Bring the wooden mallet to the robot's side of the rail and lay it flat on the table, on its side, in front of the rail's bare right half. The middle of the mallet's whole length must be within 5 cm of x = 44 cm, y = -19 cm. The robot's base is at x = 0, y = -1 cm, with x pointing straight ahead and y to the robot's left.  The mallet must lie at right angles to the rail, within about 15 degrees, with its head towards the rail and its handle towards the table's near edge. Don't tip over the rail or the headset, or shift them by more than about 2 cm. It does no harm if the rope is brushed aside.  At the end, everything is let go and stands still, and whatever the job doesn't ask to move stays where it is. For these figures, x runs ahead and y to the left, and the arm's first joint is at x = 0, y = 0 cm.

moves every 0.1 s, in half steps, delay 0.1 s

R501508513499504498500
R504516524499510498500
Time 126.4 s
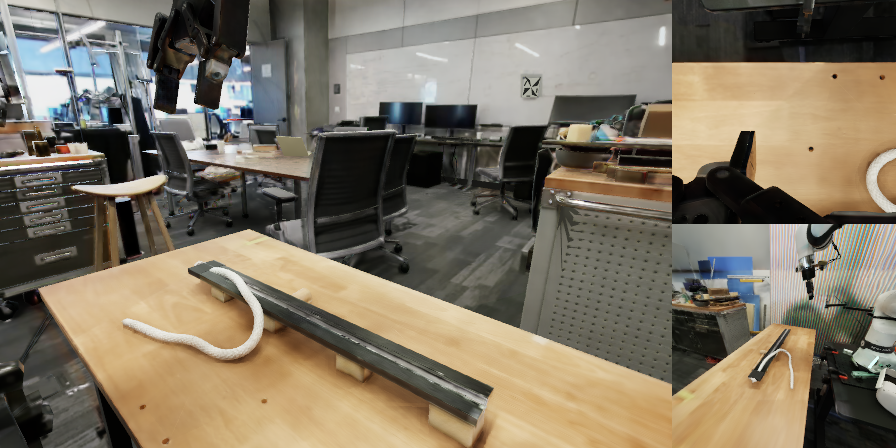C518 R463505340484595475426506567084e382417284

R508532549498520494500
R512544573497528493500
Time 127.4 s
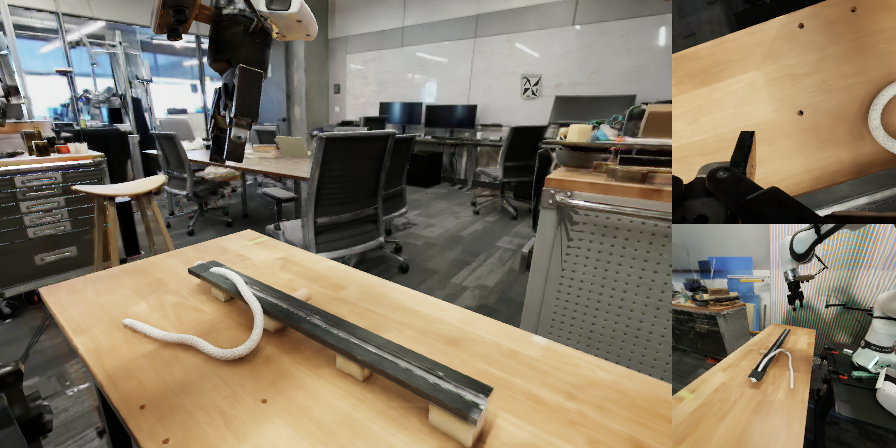C518 R466522363484596475452515587084e396419299

R520550603497538493500
R520552604499540492500
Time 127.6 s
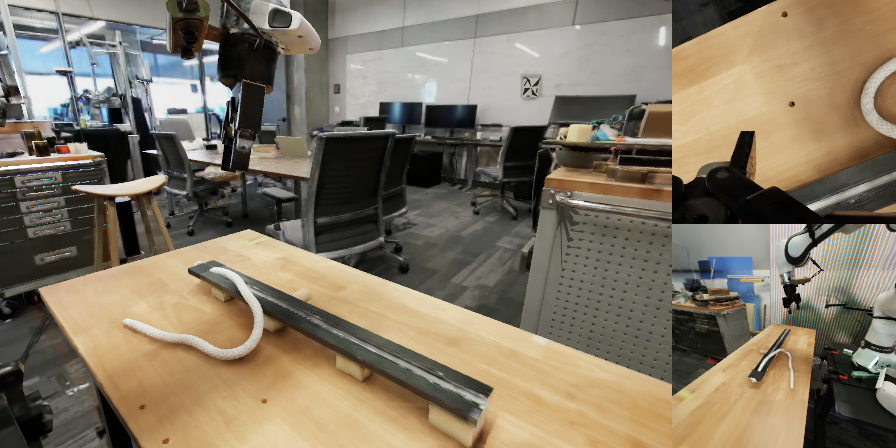C518 R466525368485596475458516589084e398420302

R523552605499540492500
R520552604499538492500
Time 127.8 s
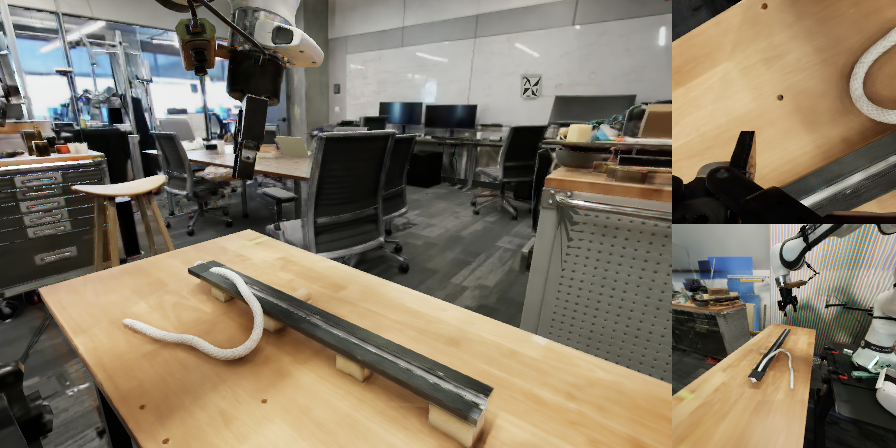C518 R467530376484596476469519593084e402423308

R520552604499538492500
R520552604499538492500
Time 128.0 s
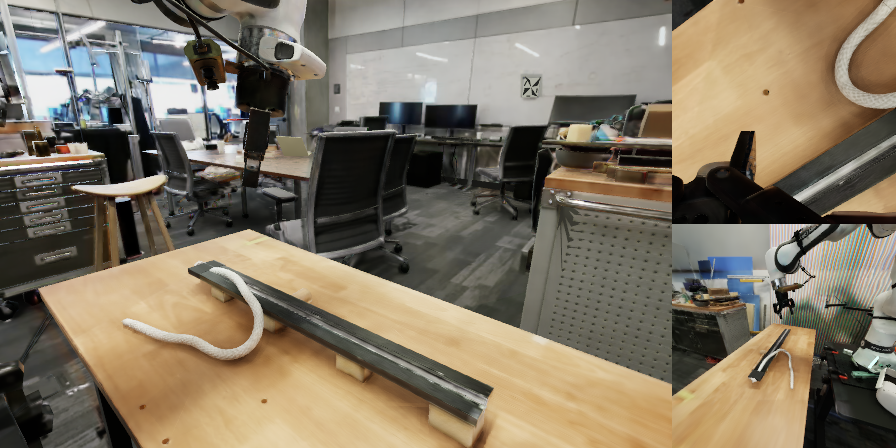C518 R468534382484596476477520595084e406425313

R518552605499538492500
R518552605499540492500
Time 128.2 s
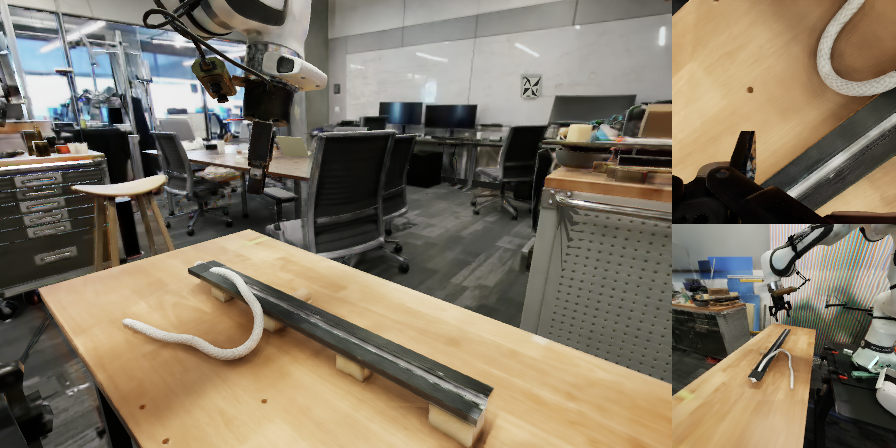C518 R469538388485596477486521597084e409428317

R518554605499540492500
R520556604499540492500
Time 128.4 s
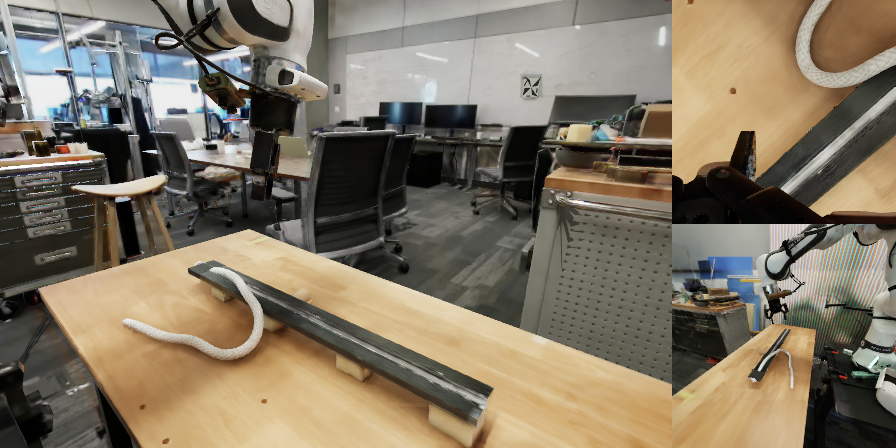C518 R470542394485596477495523597084e411431322

R520558604499538492500
R521560602499538492500
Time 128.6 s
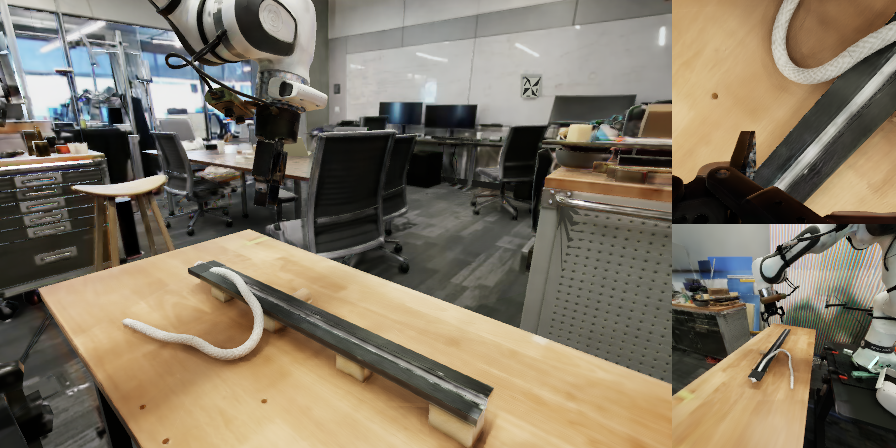C518 R470545399485596477502523597084e413434325

R521564600499538492500
R522566597499538492500
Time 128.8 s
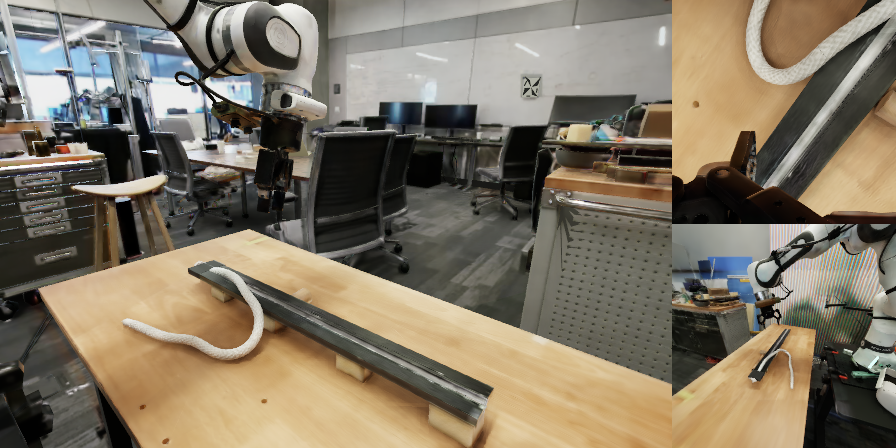C518 R471549405485596478510524597084e415439330

R521570591499540492500
R522574588498540490500
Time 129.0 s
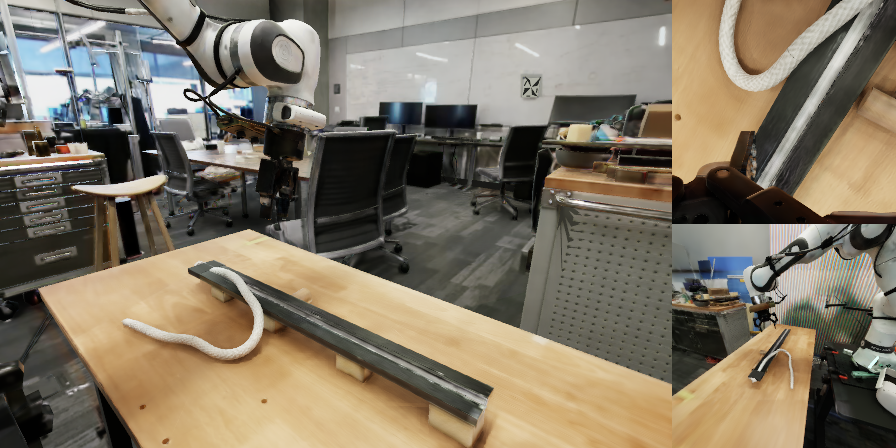C518 R472555412485596478521525595084e418445336

R523578584498538490500
R521580576498538490500
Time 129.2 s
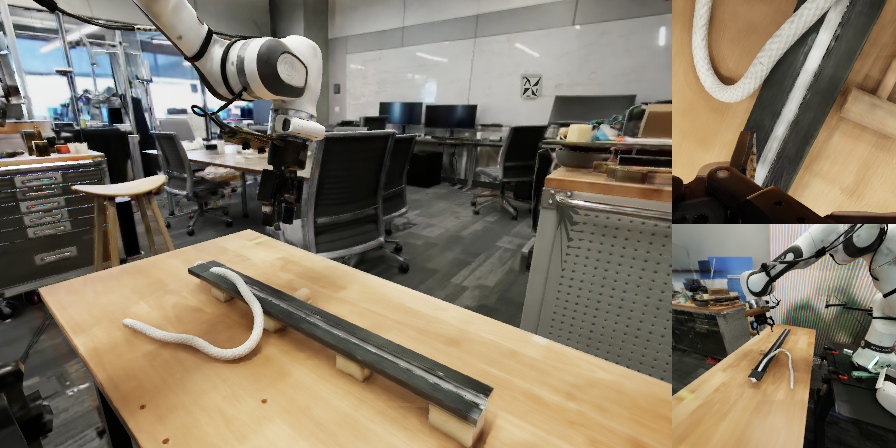C518 R473561417485596478530525592084e419450340

R518578564499534492500
R516568554499530492500
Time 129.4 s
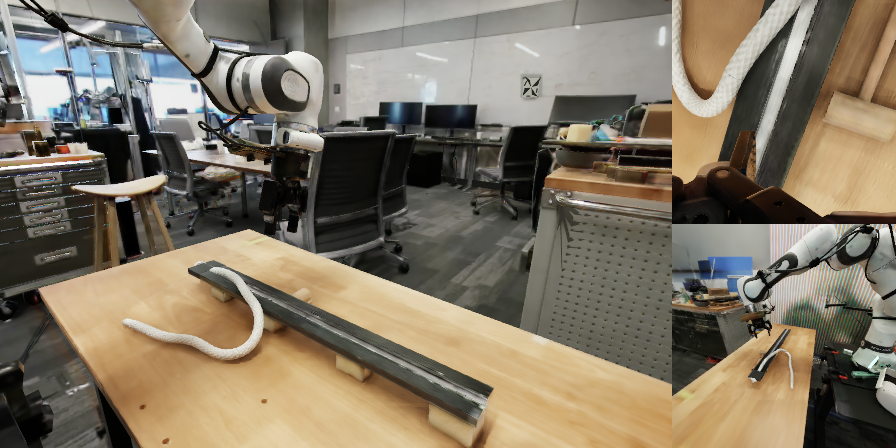C518 R473565420485596478536526590084e420454343

R515556546500526494500
R515544539502522495500
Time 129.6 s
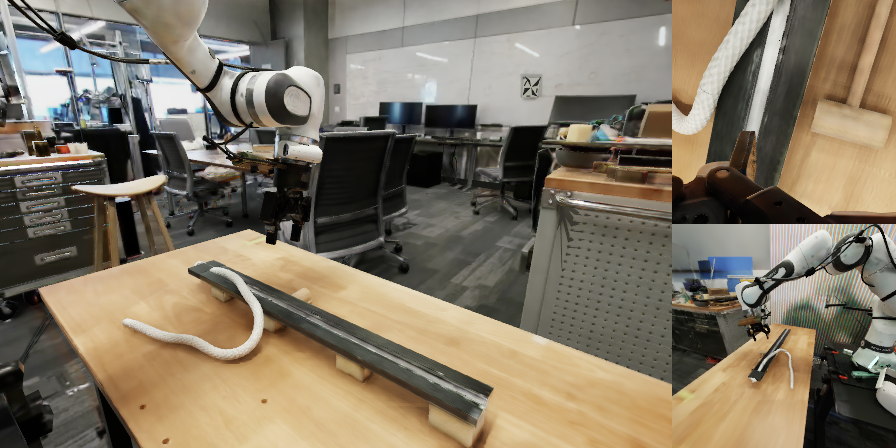C518 R474572424485596478543526586084e422460346

R512534534502520495500
R512526528502518495500
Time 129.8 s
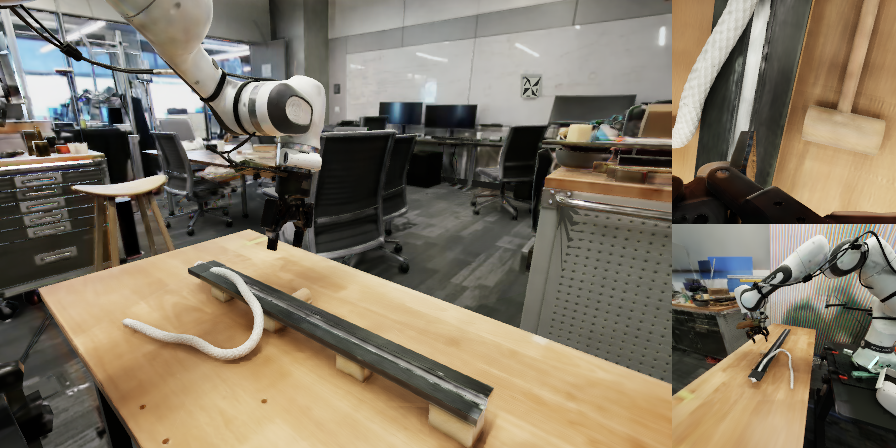C518 R474576425485596478547526584084e422463348

R509522522502516495500
R507520521503514497500
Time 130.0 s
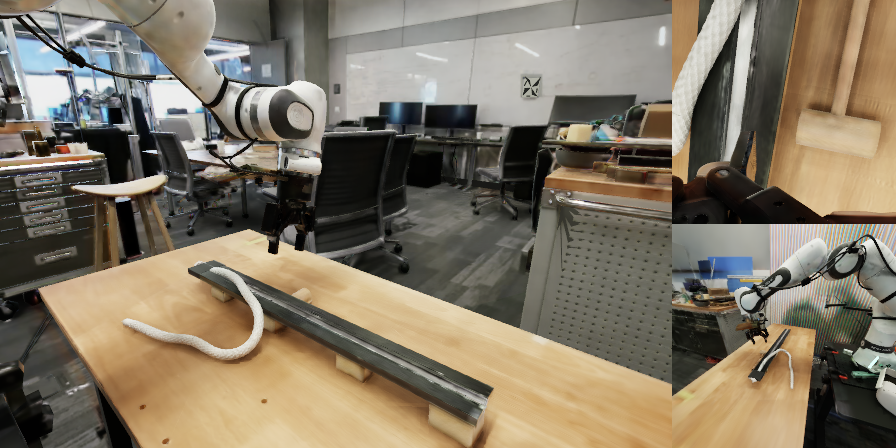C518 R475578426485597478550526582084e423465349

R506520519503512497500
R505520517503512497500
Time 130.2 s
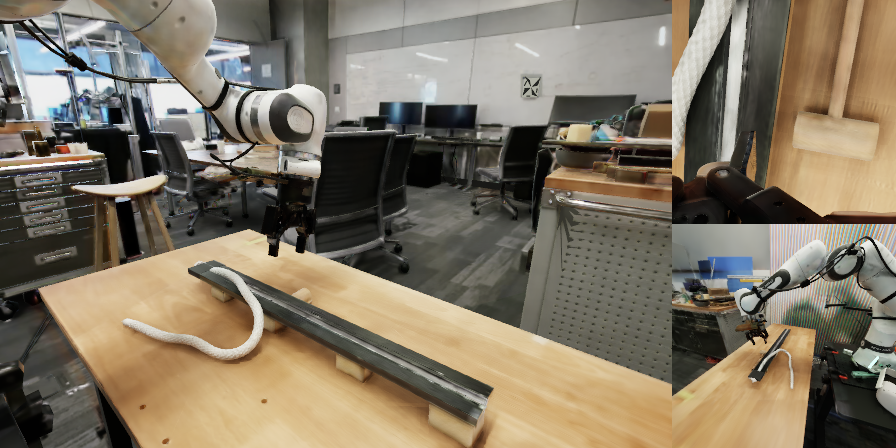C518 R475580426485597479552526581084e423466349

R505518517503512497500
R505512517501510497500
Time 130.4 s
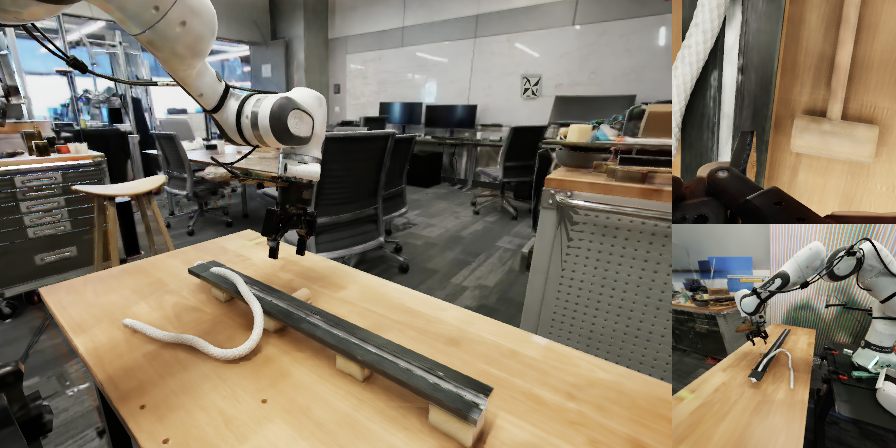C518 R475581426485597479553526580084e423467349

R505506517501508497500
R504502516503506497500
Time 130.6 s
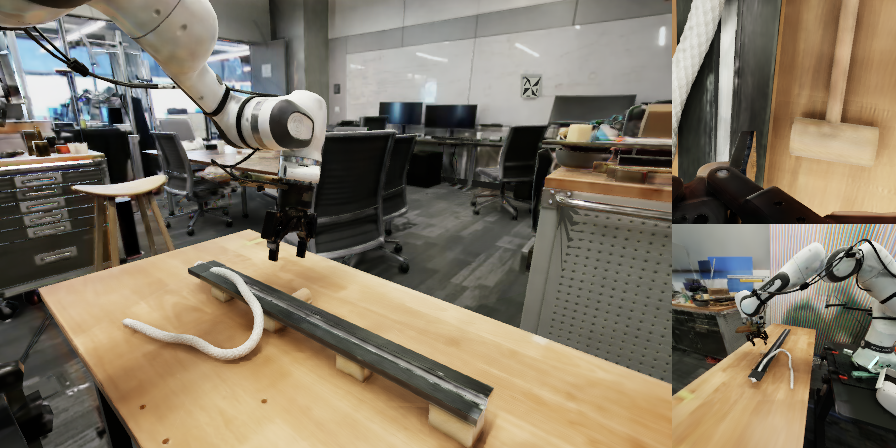C518 R475582427485597479554526580084e423468350

R504500514502506499500
R504498514502506499500
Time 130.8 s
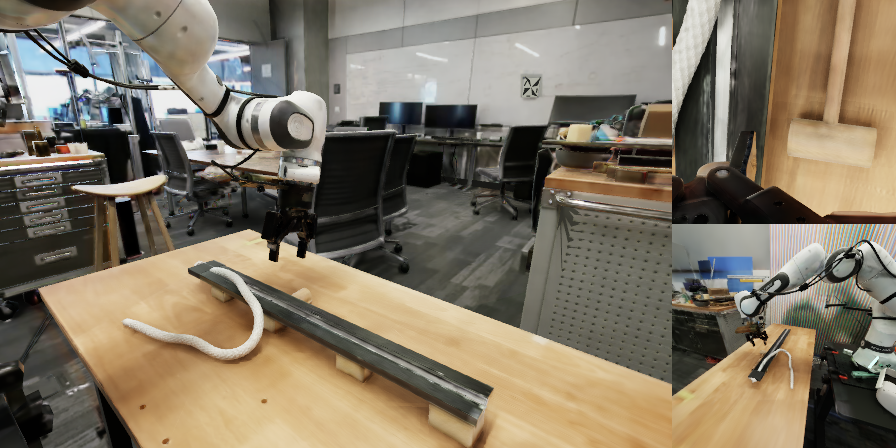C518 R475582427486597479555526580084e423468350

R505498513502506499500
R504500509
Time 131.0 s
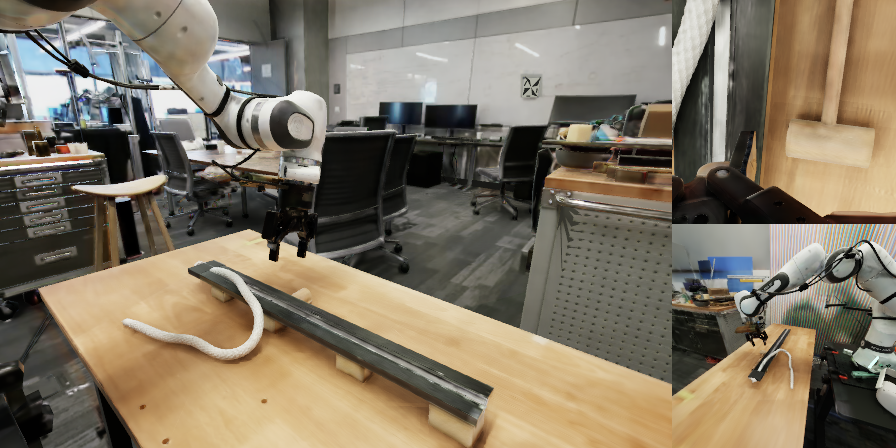C518 R475582427486597479555525579084e423468350

R500500506
hold
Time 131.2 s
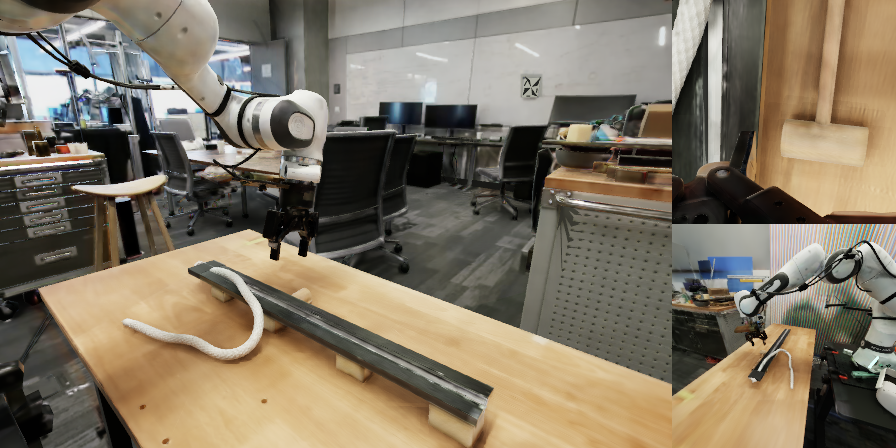C518 R475582428486597480556525579084e423469350

hold
hold
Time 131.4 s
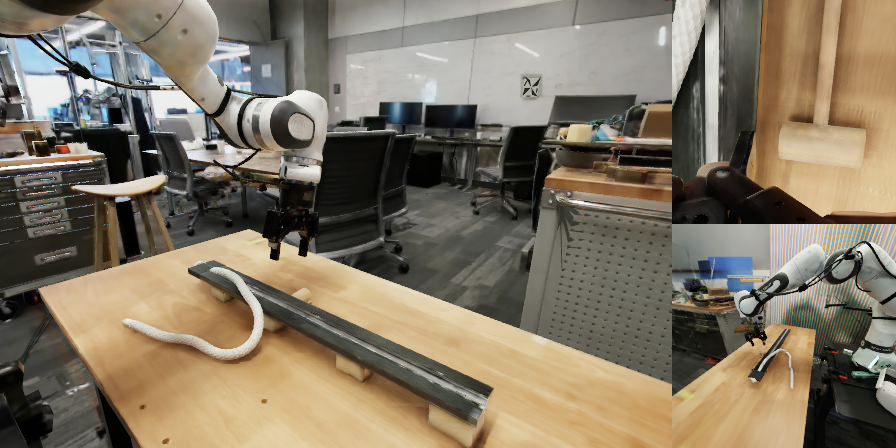C518 R475582429486597480557524579084e423469350

hold
hold
